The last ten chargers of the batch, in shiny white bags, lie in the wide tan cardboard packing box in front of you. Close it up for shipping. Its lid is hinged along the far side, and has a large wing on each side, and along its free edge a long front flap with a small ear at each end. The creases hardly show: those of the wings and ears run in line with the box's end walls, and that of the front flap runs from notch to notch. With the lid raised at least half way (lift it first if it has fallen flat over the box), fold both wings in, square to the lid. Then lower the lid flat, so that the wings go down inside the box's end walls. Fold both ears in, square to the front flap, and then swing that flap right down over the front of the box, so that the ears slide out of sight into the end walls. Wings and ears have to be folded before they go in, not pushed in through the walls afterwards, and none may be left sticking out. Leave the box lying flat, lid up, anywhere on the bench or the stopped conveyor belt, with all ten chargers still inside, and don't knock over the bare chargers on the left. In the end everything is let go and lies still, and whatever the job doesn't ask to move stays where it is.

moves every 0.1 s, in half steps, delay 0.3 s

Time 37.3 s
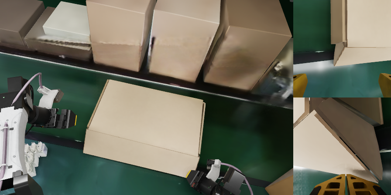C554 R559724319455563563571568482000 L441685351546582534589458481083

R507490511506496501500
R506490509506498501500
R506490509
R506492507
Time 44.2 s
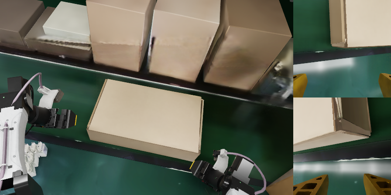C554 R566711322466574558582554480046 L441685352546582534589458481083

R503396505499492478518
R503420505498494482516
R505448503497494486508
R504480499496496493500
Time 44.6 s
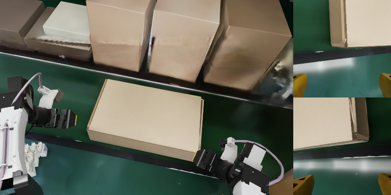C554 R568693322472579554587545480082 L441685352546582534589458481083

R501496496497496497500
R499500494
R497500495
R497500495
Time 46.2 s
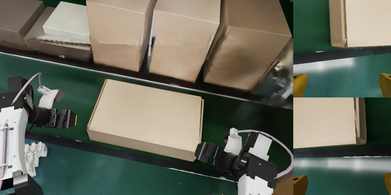C554 R569684323476582552591538482093 L441685352546582534589458481083

hold
hold
hold
hold
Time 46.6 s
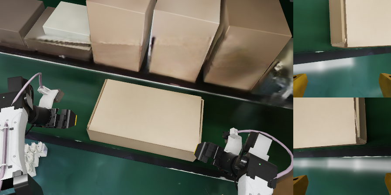C554 R569684323476582552591538482093 L441685352546582534589458481083

done
